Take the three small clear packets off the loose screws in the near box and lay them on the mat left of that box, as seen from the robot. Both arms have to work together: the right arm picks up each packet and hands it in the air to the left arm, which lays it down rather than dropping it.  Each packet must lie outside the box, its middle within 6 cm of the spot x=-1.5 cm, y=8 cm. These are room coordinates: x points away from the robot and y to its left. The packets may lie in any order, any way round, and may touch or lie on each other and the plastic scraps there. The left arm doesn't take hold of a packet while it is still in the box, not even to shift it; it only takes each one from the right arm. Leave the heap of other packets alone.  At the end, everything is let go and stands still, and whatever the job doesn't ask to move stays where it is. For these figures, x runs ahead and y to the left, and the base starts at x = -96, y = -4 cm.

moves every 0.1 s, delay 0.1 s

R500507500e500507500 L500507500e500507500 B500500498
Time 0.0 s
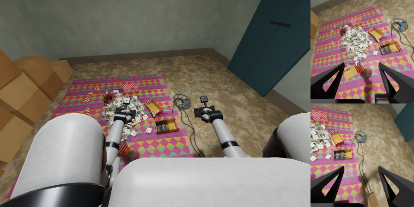C546 R584657383513565574598480501089e572604265 L443660382489568572598519496090e451605266

R499516498e500514499 L503513501e500514500
R499522498e500520499 L503519501e500520500
R499523499e500522500 L502520501e500521500
R499524499e500522500 L501521501e500522500
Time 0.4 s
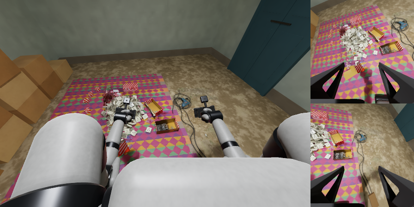C546 R587657384512565575598480502089e576604267 L447660383489568572598519497090e456604267

R500524498e500522500 L501521501e500522500
R500523498e500522499 L501521501e500521500
R499523499e500522500 L501521501e500521500
R499524499e500522500 L501520501e500521500
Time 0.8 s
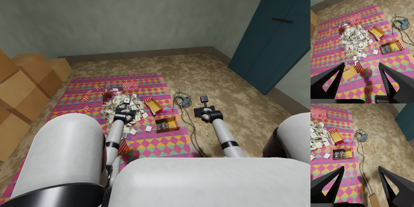C546 R589658382512565575598480501089e578605264 L449661381489568572598519497090e458606265

R500524499e500522500 L501521501e500522500
R500524498e500522499 L501521501e500521500
R499523499e500522499 L500521501e500521500
R499523499e500522500 L501521501e500521500
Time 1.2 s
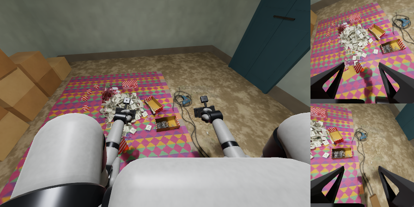C546 R587656384513565575598480501089e575603267 L446659383489568572598519496090e455603267

R499523499e500522499 L501521501e500522500
R499523499e500522499 L501521500e500522500
R500523498e500522499 L501521501e500521500
R500523499e500522500 L501520501e500521500
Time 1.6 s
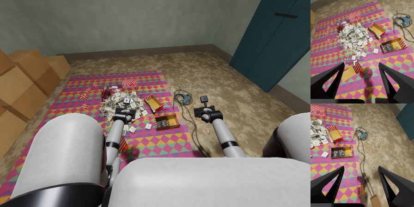C546 R587658385512565575598480502089e576605268 L447661384489568572598519497090e456605268

R499524499e500522500 L501520501e500521500
R499524498e500522500 L501521501e500522500
R499523498e500522499 L501521501e500521500
R500523499e500522500 L501521501e500521500
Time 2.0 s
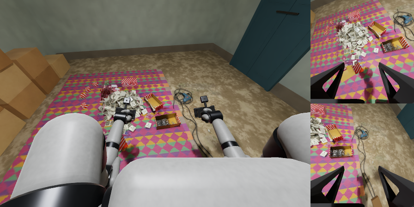C546 R591656381513565574598480501089e579603264 L450659380489568572598519496090e458603264

R500524499e500521500 L501520501e500521500
R499524499e500522500 L501521501e500522500
R499523499e500522499 L501521501e500522500
R500523499e500522499 L501521501e500522500
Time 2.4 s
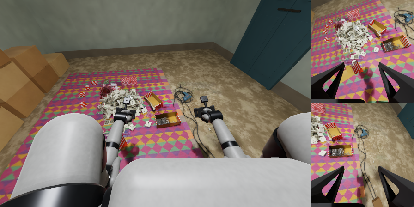C546 R587659383513565575598480501089e576606266 L447662382489568572598519496090e456606266

R500523499e500522500 L500520501e500521500
R499523498e500522499 L501521500e500521500
R499523498e500522499 L500521500e500521500
R499524499e500522500 L501521501e500521500
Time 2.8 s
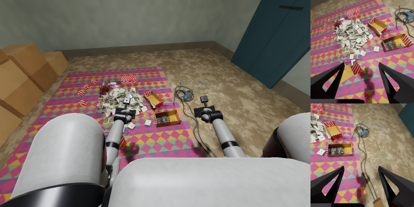C546 R584658382513565575598480501089e572605265 L443661382489568572598519496090e452605266

R499524499e500522500 L500521501e500522500
R499523499e500522500 L500521500e500522500
R500523499e500522500 L501521500e500522500
R500523498e500522499 L501521501e500521500
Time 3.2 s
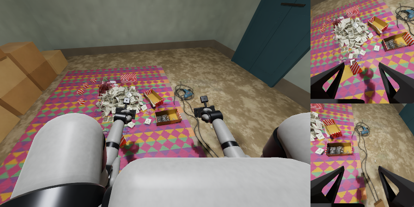C546 R587661383512565575598480501089e576608265 L447664382489568572598519497090e456608266

R499523498e500522499 L500521501e500521500
R499524499e500522500 L500521501e500522500
R500524499e500522500 L500521500e500522500
R500524499e500522500 L501521500e500522500
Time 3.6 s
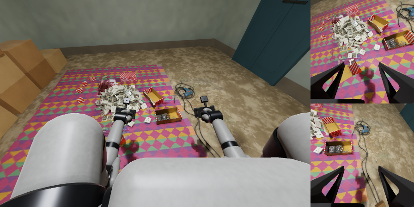C545 R589657385513565575598480501089e578604268 L449660384489568572598519496090e458604268

R499523499e500522500 L501521501e500521500
R499523499e500522499 L500521501e500521500
R499523499e500522499 L501521500e500521500
R499523498e500522499 L501521500e500522500
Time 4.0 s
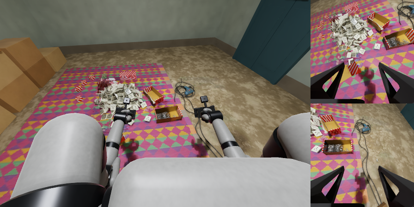C546 R580662386512565575598480502089e569609268 L439665384489568572598519497090e449609268

R500523499e500522499 L500521501e500521500
R500524499e500522500 L500521501e500522500
R499523499e500522500 L500521500e500522500
R499523498e500522499 L501522500e500522500
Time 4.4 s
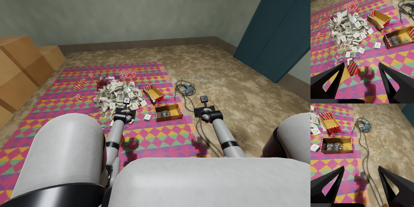C546 R590657383513565574598480501089e578604266 L450660383490568572598519496090e457604267

R499523498e500522499 L501521501e500521500
R500524498e500522500 L500521501e500521500
R500524499e500521500 L500521500e500521500
R499524499e500522500 L500522500e500522500
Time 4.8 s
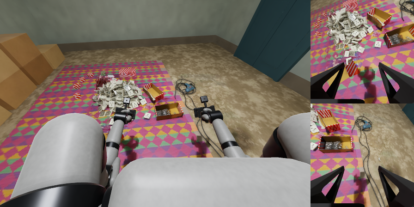C546 R584659385513565575598480501089e573606268 L443662384489568572598519496090e452606268

R499523499e500522500 L501521500e500522500
R500524499e500522500 L501521501e500522500
R500524499e500522500 L500521501e500522500
R499523499e500522499 L500521501e500522500
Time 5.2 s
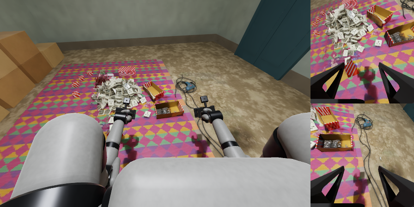C546 R584659380513565575598480501089e572606263 L443662379489568572598519496090e452606263

R499523499e500522500 L501521500e500521500
R499523499e500522500 L501521500e500521500
R499517499e500516499 L500515500e500515500
R500511499e500510499 L500509501e500510500
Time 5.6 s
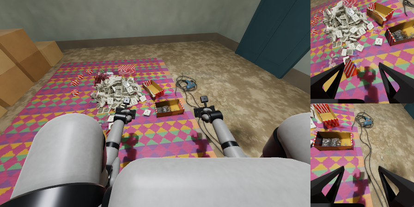C546 R587658383512566575598480502089e576603266 L446660381488568572598519497090e456604265

R500507499e500506499 L500505501e500505500
R500505499e501505499 L501505500e500505500
R499505499e501506499 L501503500e499506500
R499505499e501507499 L501503501e499507500
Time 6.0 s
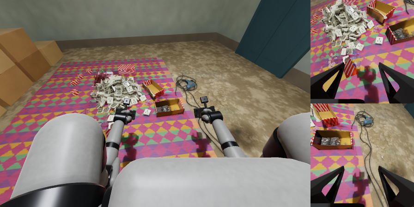C546 R587657383512566574598479502089e576603266 L446660380488568572598520497090e456604265

R500506499e500507499 L500503502e500506500
R499505499e500505499 L501504500e500505500
R499505499e501505499 L501505499e499505500
R499505499e501506499 L500504500e499505500
